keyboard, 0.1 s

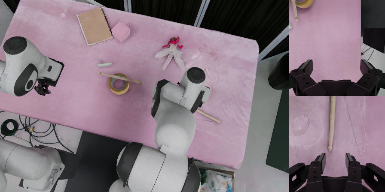R 186 1236 331, 0 100 0, -44 0 -90, 36. L -385 1054 355, 1 100 -2, -30 -1 -95, 85. Camera 1355, 0 96 27, 100 0 0

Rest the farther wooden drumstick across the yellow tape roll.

R> d14 s5
